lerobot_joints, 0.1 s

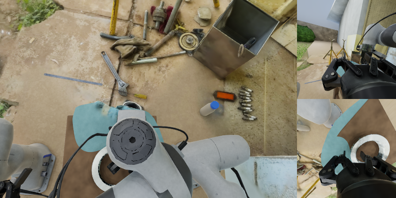R joints 11 -80 38 -142 41 69 -9, 8 -77 374, -3 0 -100, -68 73 2, 60. L joints -95 -79 -50 -160 47 102 81, -49 109 546, 84 -53 12, -55 -83 14, 75. Camera -7 -73 1016, 28 -10 -95, -2 -100 10
{"right_j1.pos": 10.5, "right_j2.pos": -79.9, "right_j3.pos": 38.0, "right_j4.pos": -141.7, "right_j5.pos": 40.8, "right_j6.pos": 69.0, "right_j7.pos": -9.4, "right_grip.pos": 69, "left_j1.pos": -95.2, "left_j2.pos": -79.1, "left_j3.pos": -50.0, "left_j4.pos": -160.2, "left_j5.pos": 47.2, "left_j6.pos": 101.7, "left_j7.pos": 81.5, "left_grip.pos": 85}

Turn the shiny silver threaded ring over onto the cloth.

{"right_j1.pos": 8.0, "right_j2.pos": -75.1, "right_j3.pos": 34.2, "right_j4.pos": -132.8, "right_j5.pos": 37.6, "right_j6.pos": 64.7, "right_j7.pos": -9.3, "right_grip.pos": 68, "left_j1.pos": -95.2, "left_j2.pos": -77.7, "left_j3.pos": -50.6, "left_j4.pos": -160.4, "left_j5.pos": 46.1, "left_j6.pos": 102.0, "left_j7.pos": 82.2, "left_grip.pos": 86}
